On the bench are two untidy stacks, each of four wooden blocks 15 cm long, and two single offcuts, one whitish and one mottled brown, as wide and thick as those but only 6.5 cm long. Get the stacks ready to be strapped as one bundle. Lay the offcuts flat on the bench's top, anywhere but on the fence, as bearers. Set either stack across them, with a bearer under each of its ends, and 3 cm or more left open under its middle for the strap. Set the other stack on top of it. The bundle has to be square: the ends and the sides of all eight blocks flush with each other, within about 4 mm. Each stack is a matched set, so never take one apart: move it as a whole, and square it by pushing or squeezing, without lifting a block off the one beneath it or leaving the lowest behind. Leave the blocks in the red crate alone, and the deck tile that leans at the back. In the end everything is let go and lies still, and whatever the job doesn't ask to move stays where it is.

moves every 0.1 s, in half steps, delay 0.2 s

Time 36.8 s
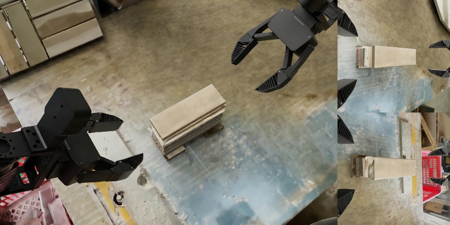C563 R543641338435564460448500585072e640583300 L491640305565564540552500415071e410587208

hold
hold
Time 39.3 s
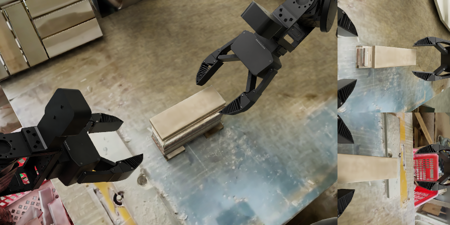C563 R525643326435564460447500585072e635580305 L491640305565564540552500415071e410588208

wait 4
R517498511
R533496521
R563492543
R585488557
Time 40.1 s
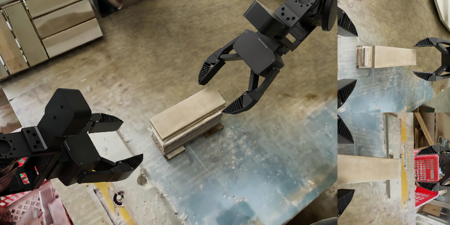C563 R530642329435565459447500585072e636581304 L491640305565564540552500415071e410588208

R572490553
R548494537
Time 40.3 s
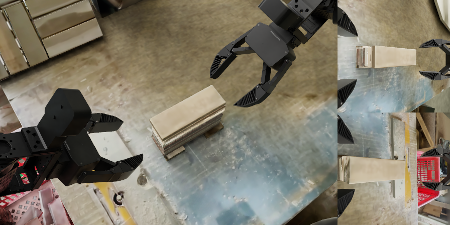C563 R538641334435564459447500585072e639582301 L491640305565564540552500415071e410588208

R522496517
R506498507
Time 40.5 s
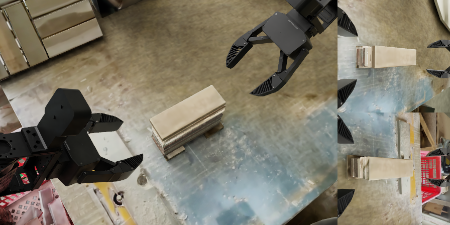C563 R542641337435564460447500585072e640583300 L491640305565564540552500415071e410588208

hold
hold
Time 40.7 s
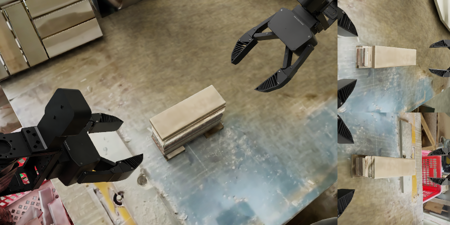C563 R542641338435564460448500585072e640583300 L491640305565564540552500415071e410588208

hold
hold
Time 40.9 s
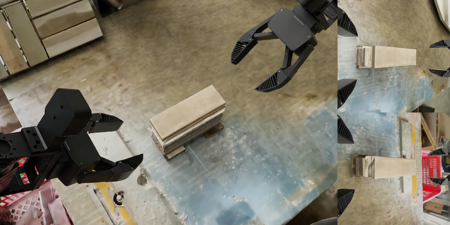C563 R542641338435564460448500585072e640583300 L491640305565564540552500415071e410588208

hold
hold
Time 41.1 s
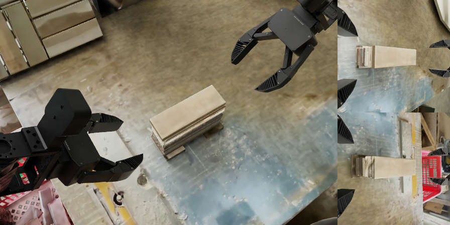C563 R542641338435564460447500585072e640583300 L491640305565564540552500415071e410588208

hold
hold
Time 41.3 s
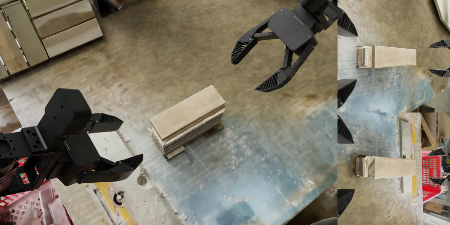C563 R542641338435564460447500585072e640583300 L491640305565564540552500415071e410588208

hold
hold
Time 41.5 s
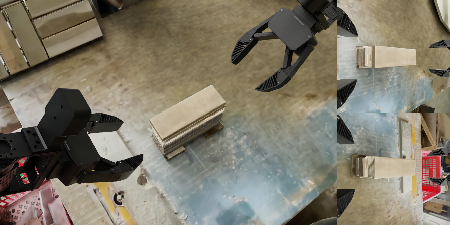C563 R542641338435564460447500585072e640583300 L491640305565564540552500415071e410588208

hold
hold
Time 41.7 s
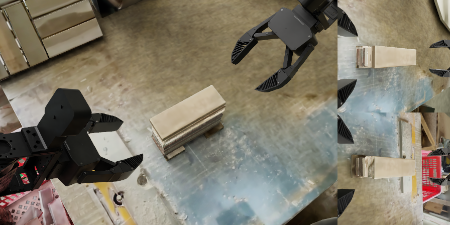C563 R542641338435564460447500585072e640583300 L491640305565564540552500415071e410588208

done
